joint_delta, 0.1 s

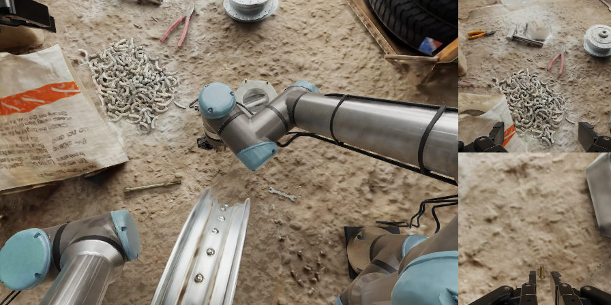R joints 131 -69 114 -136 -90 -152, 313 34 31, 0 0 -100, 23 -97 0, 20. L joints -75 -54 -112 -74 82 -168, 382 343 450, 51 0 -86, 1 -100 1, 88. Camera 72 3 770, 29 0 -96, 2 -100 0

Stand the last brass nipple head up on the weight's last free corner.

R501512507478497486499 L500500500500500500501
